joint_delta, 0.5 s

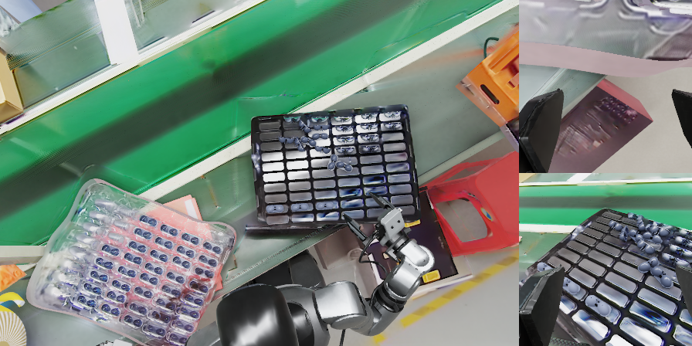R joints 17 -15 -70 -39 22 48 79, 167 -282 209, 88 36 -30, 35 -93 -8, 80. L joints 47 44 51 16 1 -11 -74, -7 401 51, 27 -17 -95, -55 -84 -1, 80. Camera 146 -50 1084, 20 -3 -98, -32 -95 -4

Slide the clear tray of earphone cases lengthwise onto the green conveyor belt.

L468470443394526602535500
